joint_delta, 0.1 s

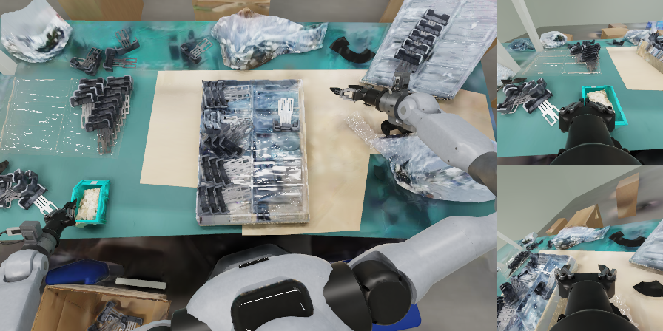R joints -130 -14 66 80 115 -13 -24, 587 -461 140, 73 34 -60, 9 -91 -41, 89. L joints 134 -4 -66 -90 -75 2 14, 475 512 55, 71 -21 -67, -29 -96 -1, 3. Camera 107 11 1148, 28 -8 -96, -28 -96 0

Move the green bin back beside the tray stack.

R500500500500500500500501 L495484481489514527506497
